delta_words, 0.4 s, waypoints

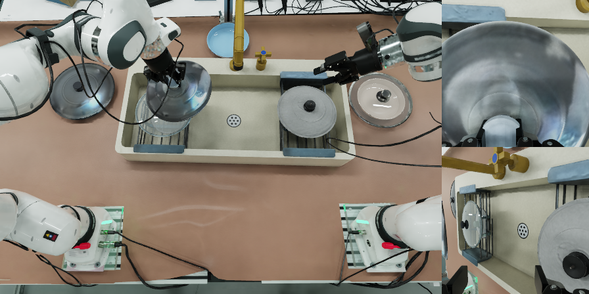R 311 741 491, -77 64 4, 64 77 -3, 74. L -169 756 482, 17 99 -1, 99 -17 -3, 32. Camera 1035, -2 95 32, 100 2 0

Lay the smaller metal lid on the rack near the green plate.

R right 84 down 24 away 5 tipnear 1 ccw 1 tipright 11 close 1 L left 68 down 59 tipnear 1 cw 1 tipleft 10 close 32
